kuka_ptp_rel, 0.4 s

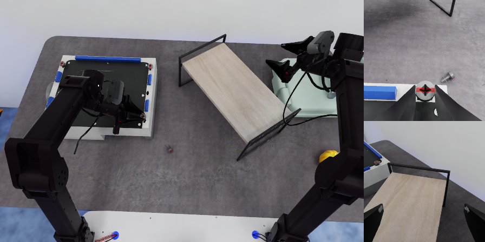R joints -15 109 107 -36 -57 -34, 507 -291 307, 62 70 -35, 74 -67 -3, 88. L joints -3 111 89 -63 56 83, 371 135 157, -1 -82 -58, -100 -1 2, 20. Camera -6 6 861, 45 -1 -89, 0 -100 1

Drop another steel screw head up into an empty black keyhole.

L: PTP_REL {A1 0.05, A2 0.05, A3 -0.48, A4 0.48, A5 0.01, A6 0.08}
L: GRIP(0.0)
